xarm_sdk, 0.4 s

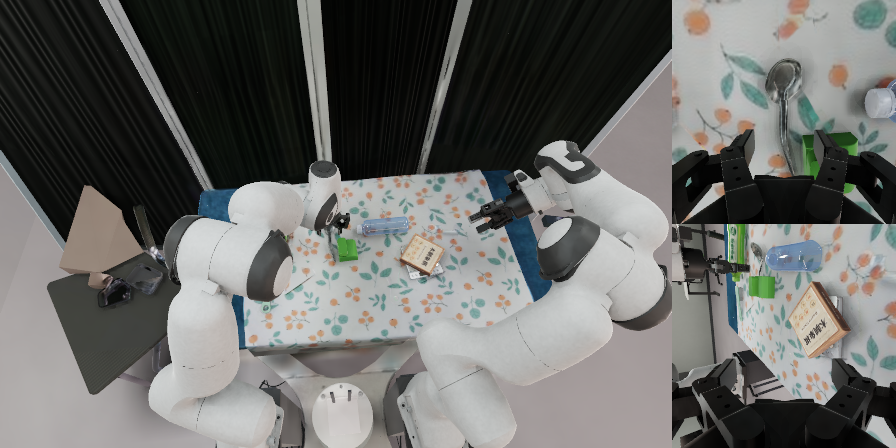R 437 -443 186, -12 84 -54, 7 -53 -84, 85. L 523 -11 73, 0 -1 -100, -4 -100 1, 53. Camera -101 -4 1174, 51 -2 -86, -9 -100 -2
right.set_servo_cartesian([437.3, -442.6, 185.5, -122.4, 0.4, 7.7])
right.set_gripper_position(850)
left.set_servo_cartesian([522.7, -11.2, 72.8, 179.6, -0.1, -2.2])
left.set_gripper_position(534)

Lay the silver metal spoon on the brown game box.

right.set_servo_cartesian([438.9, -442.6, 185.1, -122.0, 0.2, 7.7])
left.set_servo_cartesian([525.5, -11.9, 38.1, 180.2, 0.3, -2.0])
left.set_gripper_position(535)
